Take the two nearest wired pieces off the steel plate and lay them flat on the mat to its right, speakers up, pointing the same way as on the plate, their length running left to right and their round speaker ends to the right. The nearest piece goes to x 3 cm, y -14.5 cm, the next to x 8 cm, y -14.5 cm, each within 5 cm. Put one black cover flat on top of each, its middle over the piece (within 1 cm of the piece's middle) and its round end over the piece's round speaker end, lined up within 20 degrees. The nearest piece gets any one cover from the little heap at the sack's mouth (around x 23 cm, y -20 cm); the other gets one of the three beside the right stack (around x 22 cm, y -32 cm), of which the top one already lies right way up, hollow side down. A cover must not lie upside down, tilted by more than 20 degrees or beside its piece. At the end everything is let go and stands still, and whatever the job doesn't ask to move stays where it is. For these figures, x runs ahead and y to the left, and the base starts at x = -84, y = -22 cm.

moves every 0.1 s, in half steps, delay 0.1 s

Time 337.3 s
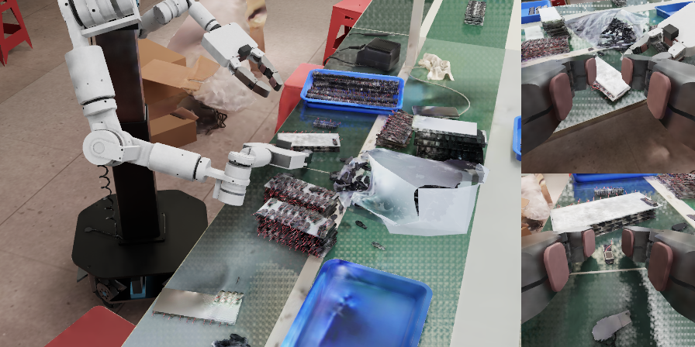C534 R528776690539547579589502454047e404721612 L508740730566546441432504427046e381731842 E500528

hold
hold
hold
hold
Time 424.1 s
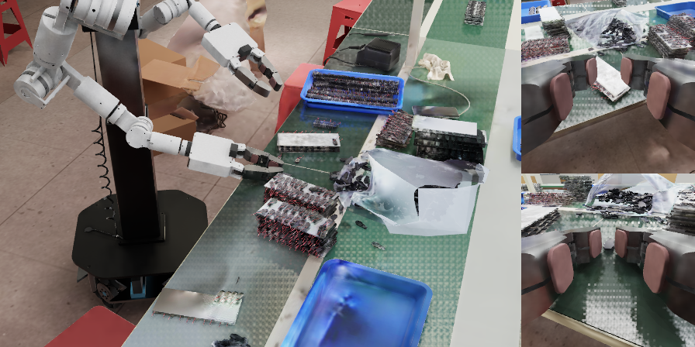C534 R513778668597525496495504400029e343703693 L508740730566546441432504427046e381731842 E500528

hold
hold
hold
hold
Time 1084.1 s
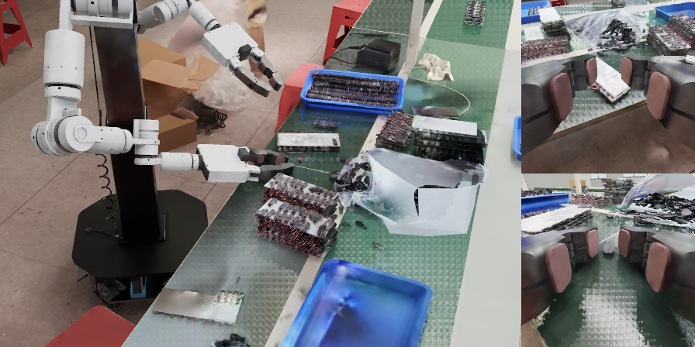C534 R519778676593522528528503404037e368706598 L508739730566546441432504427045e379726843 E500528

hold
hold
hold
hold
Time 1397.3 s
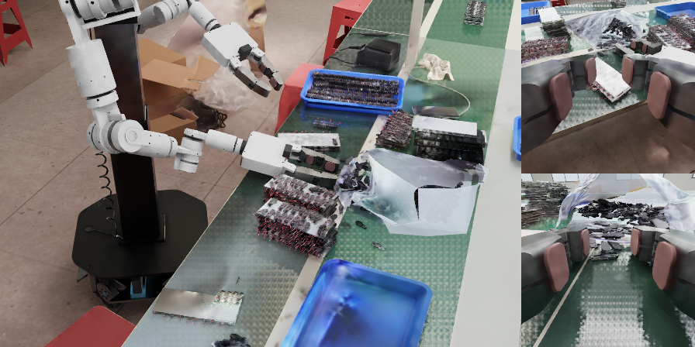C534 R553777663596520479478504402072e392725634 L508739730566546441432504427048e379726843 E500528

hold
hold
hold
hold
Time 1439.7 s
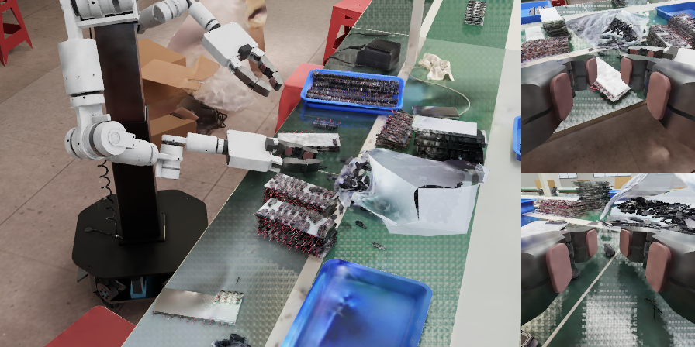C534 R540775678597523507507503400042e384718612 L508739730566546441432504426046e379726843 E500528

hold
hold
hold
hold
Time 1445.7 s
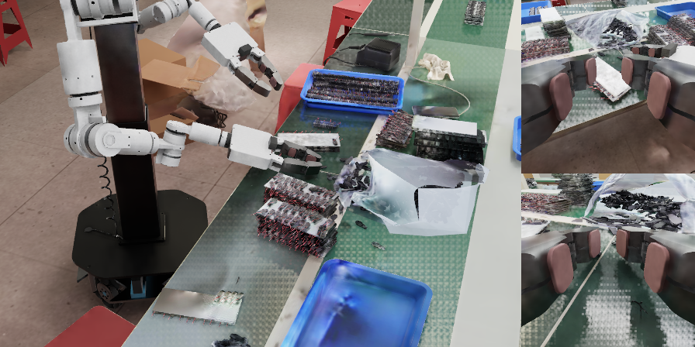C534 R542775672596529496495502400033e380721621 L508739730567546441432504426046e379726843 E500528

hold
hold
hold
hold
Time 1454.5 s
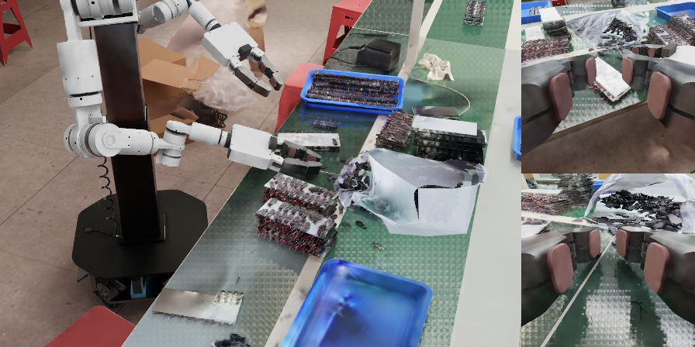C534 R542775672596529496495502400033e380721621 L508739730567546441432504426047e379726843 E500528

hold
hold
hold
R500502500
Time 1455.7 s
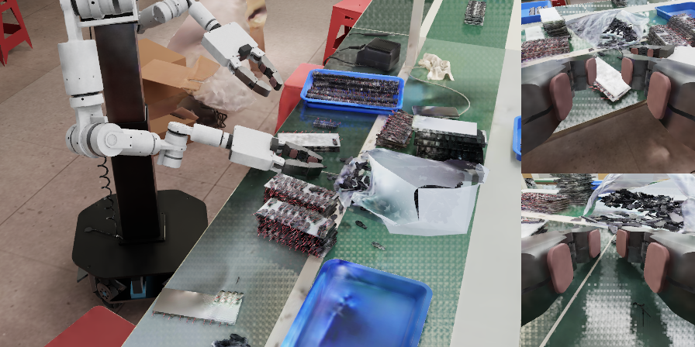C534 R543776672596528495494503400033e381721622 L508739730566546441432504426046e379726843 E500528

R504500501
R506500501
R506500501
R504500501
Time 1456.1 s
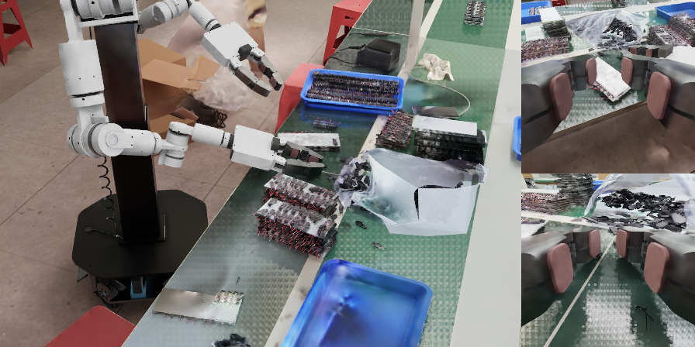C534 R544776673596528496495503400033e382722622 L508739730566546441432504426046e379726843 E500528

R504500501
R504500501
R504500501
R504500502
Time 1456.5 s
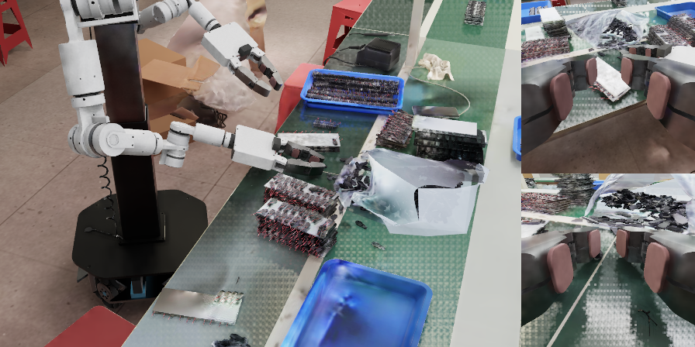C534 R544776673596528496495503400033e383722623 L508739730566546441432504426045e379726843 E500528

R506500503
R506500503
R504500502
hold
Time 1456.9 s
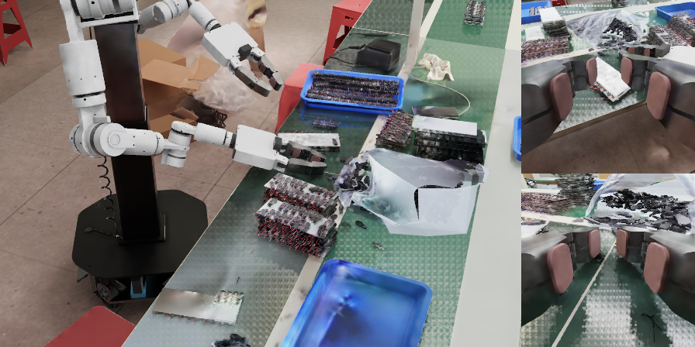C534 R545776674596528496495502400033e383722623 L508739730566546441432504426045e379726843 E500528

hold
hold
hold
hold
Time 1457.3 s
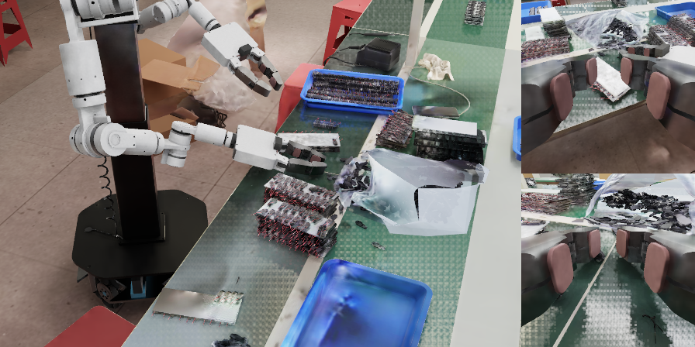C534 R545776674596528496495502400033e383722623 L508739730566546441432504426045e379726843 E500528

hold
hold
hold
hold
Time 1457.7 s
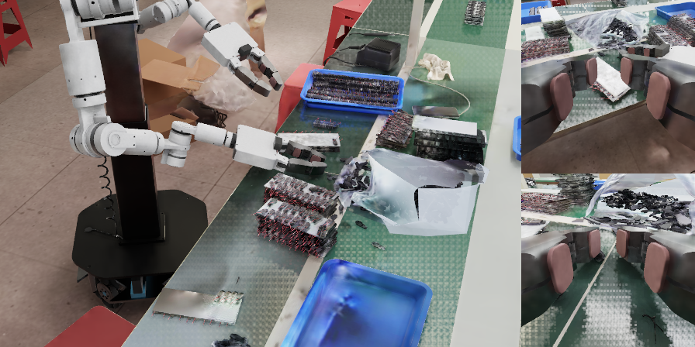C534 R545776674596528496495502400033e383722623 L508739730566546441432504426045e379726843 E500528

hold
hold
hold
hold
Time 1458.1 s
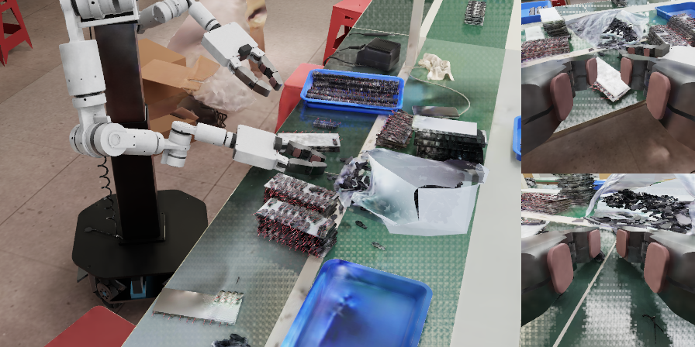C534 R545776674596529496495502400033e383722623 L508739730566546441432504426046e379726843 E500528

R498494498
R495490495
R494486501
R495486507
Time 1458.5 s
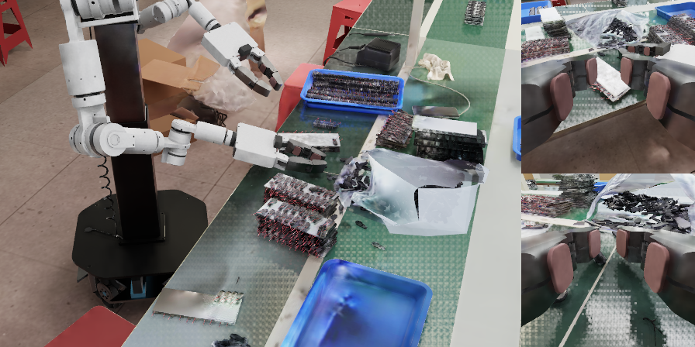C534 R545775674596528496495503400033e383722623 L508739730567546441432504426046e379726843 E500528

R497492510502496498500
R499498510501492496500
R499502506499492496500
R499502506499492496500
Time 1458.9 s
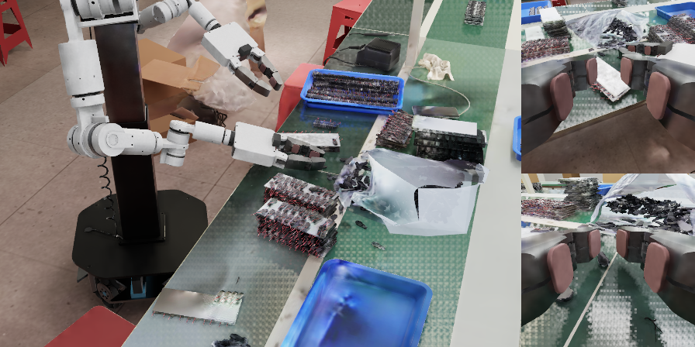C534 R545773676596527499498504400033e383721621 L508739730567546441432504426046e379726843 E500528

R499500504499492496500
R500500502501494496500
R499500504501494496500
hold
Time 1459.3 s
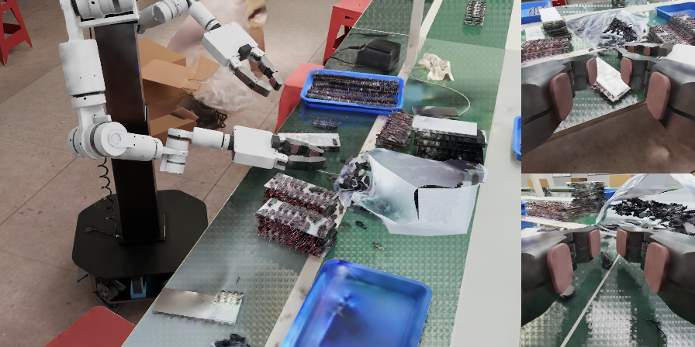C534 R544773677597524504503504400033e385720616 L508739730567546441432504426046e379726843 E500528

R500502502498496498506
R500504502498496498506
R500504500
R500504502500498498500
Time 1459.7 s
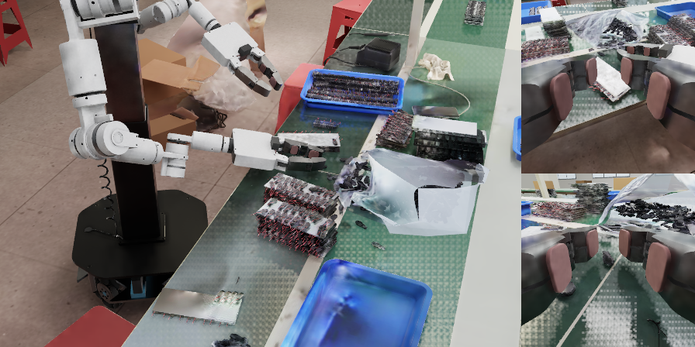C534 R544774677597522507506503400039e386719613 L508739730567546441432504426047e379726843 E500528

R499504504500496498500
R500504502500496498500
R500504502500496498500
R498504502
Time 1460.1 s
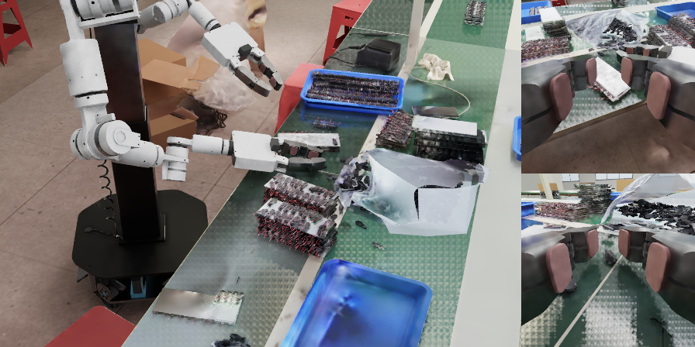C534 R544774678597521509509504400039e387718612 L508739730567546441432504426047e379726843 E500528

R500504502500498498500
R500502502
hold
hold
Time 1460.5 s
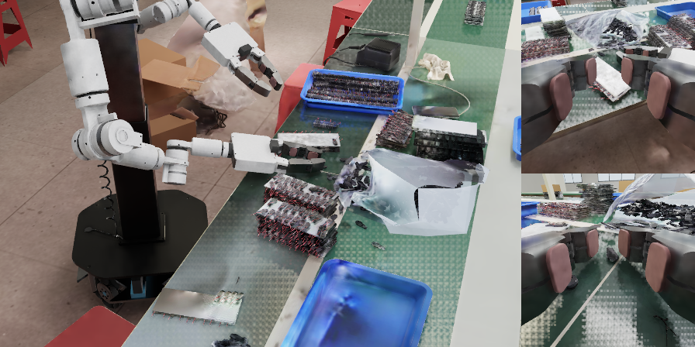C534 R544775679597520511510504401039e389718611 L508739730567546441432504426047e379726843 E500528

hold
hold
hold
hold
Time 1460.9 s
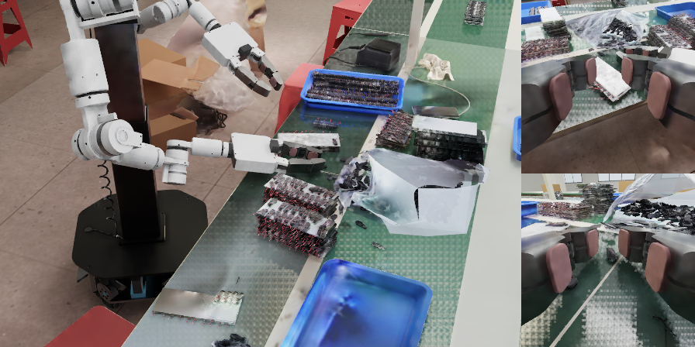C534 R544775679597520511510504401039e389718611 L508739730567546441432504426048e379726843 E500528

hold
hold
hold
hold
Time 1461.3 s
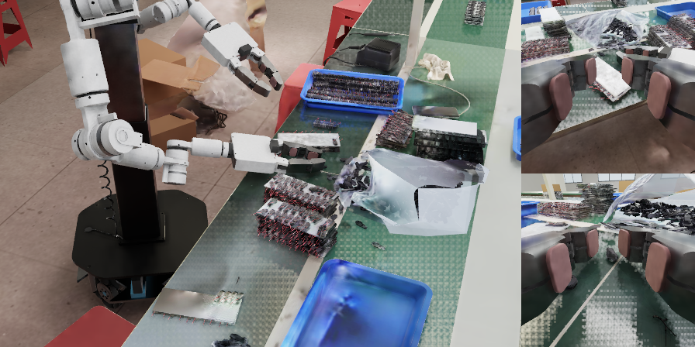C534 R544775679597520511510504401039e389718611 L508739730567546441432504426048e379726843 E500528

hold
hold
hold
hold
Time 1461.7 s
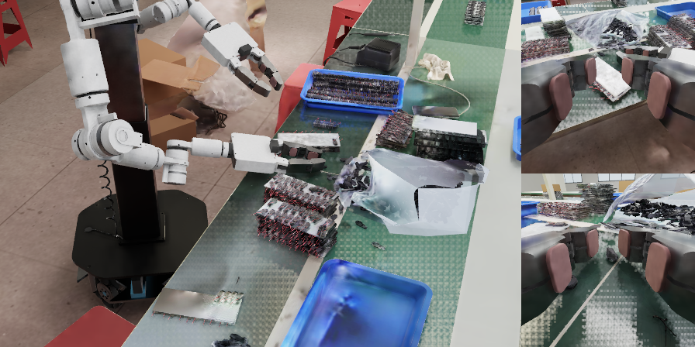C534 R544775679597520511510504401039e389718611 L508739730567546441432504426048e379726843 E500528

hold
hold
hold
hold
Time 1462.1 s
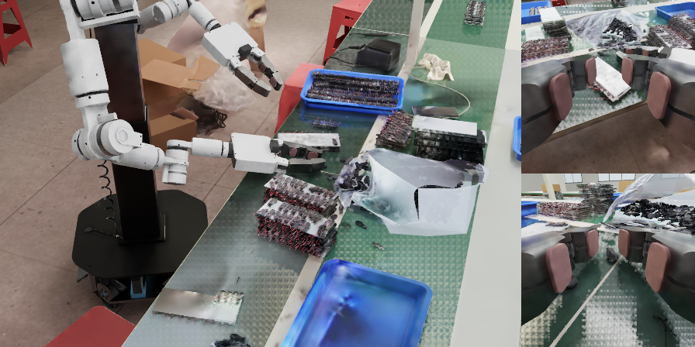C534 R544775679597520511510504401039e389718611 L508739730567546441432504426047e379726843 E500528

hold
hold
hold
hold
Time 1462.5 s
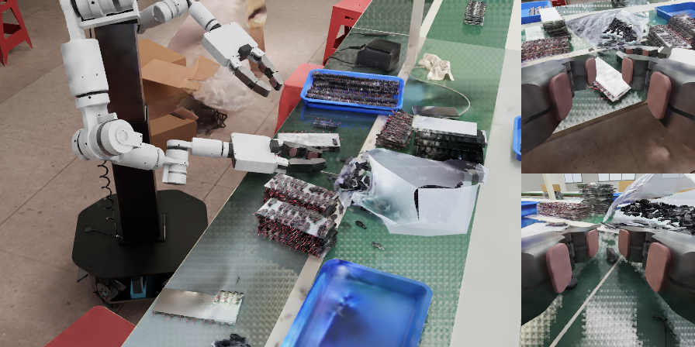C534 R544775679597520511510504401039e389718611 L508739730567546441432504426047e379726843 E500528

hold
hold
hold
hold
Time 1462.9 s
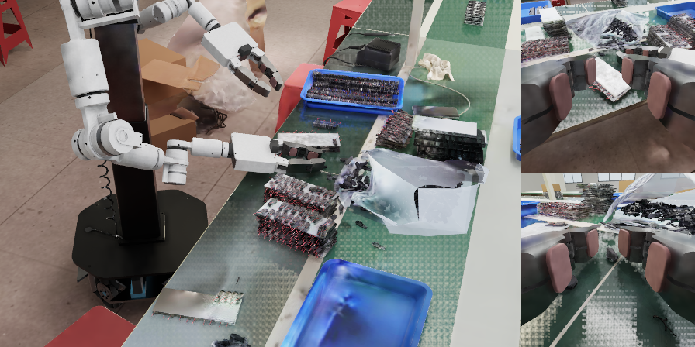C534 R544775679597520511510504401039e389718611 L508739730567546441432504426047e379726843 E500528

hold
hold
hold
hold
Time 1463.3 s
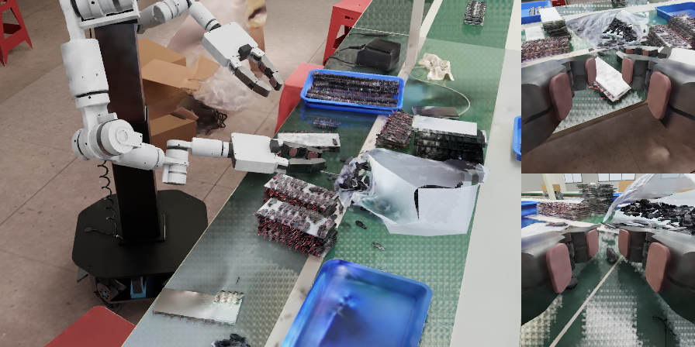C534 R544775679597520511510504401039e389718611 L508739730567546441432504426047e379726843 E500528

hold
hold
hold
hold
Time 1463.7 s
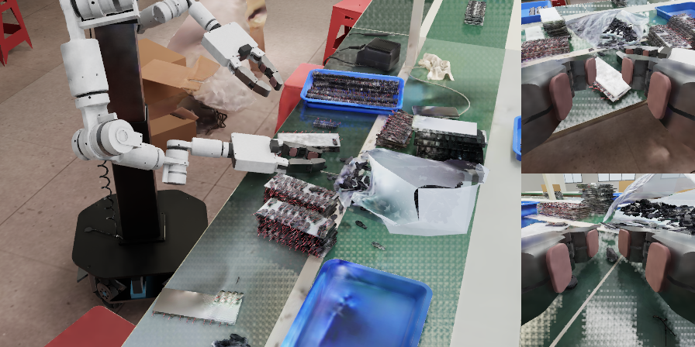C534 R544775679597520511510504401039e389718611 L508739730567546441432504426047e379726843 E500528

hold
hold
hold
hold
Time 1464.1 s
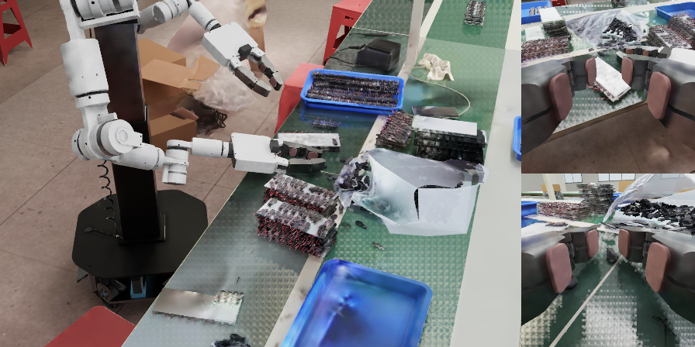C534 R544775679597520511510504401039e389718611 L508739730567546441432504426046e379726843 E500528

hold
hold
hold
hold
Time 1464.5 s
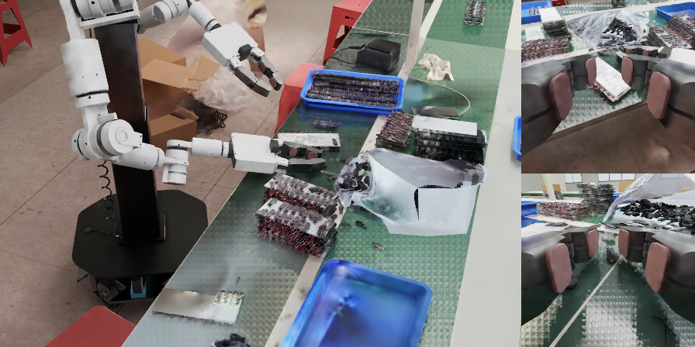C534 R544775679597520511510504401039e389718611 L508739730567546441432504426046e379726843 E500528

hold
hold
hold
hold
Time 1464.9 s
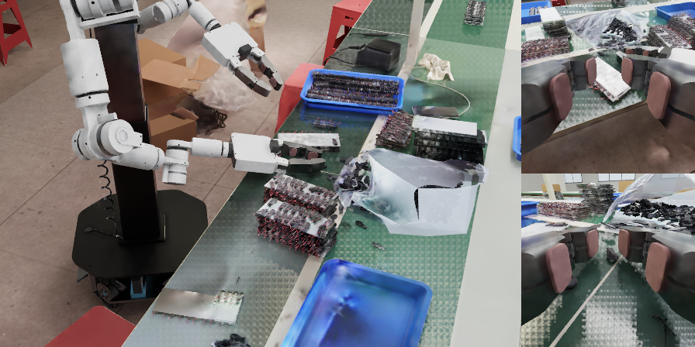C534 R544775679597520511510504401039e389718611 L508739730567546441432504426046e379726843 E500528

hold
hold
hold
hold
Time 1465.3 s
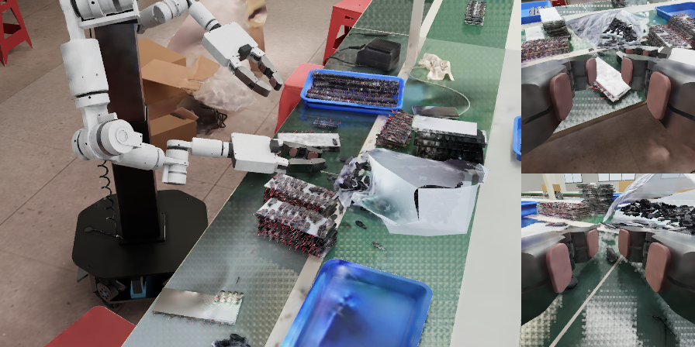C534 R544775679597520511510504401039e389718611 L508739730566546441432504426045e379726843 E500528

hold
hold
hold
hold
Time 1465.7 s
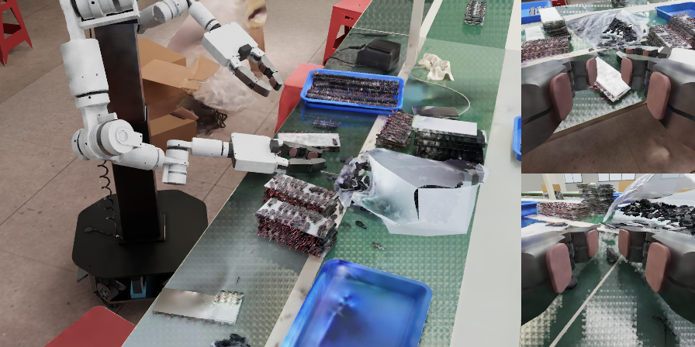C534 R544775679597520511510504401039e389718611 L508739730566546441432504426045e379726843 E500528

hold
hold
hold
hold
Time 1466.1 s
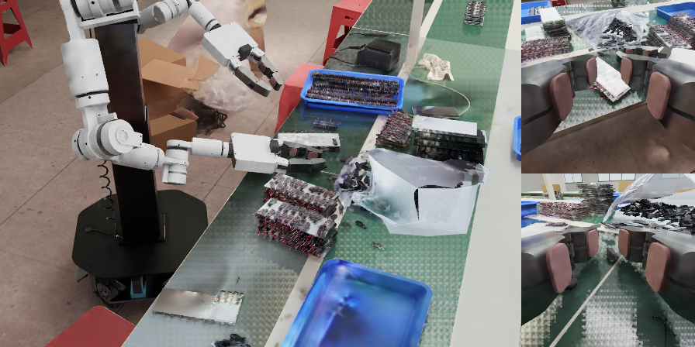C534 R544775679597520511510504401039e389718611 L508739730566546441432504426045e379726843 E500528

hold
hold
hold
hold
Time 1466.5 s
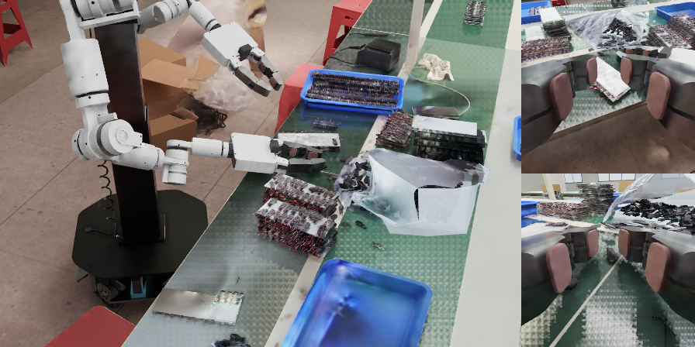C534 R544775679597520511510504401039e389718611 L508739730566546441432504426045e379726843 E500528

hold
hold
hold
hold
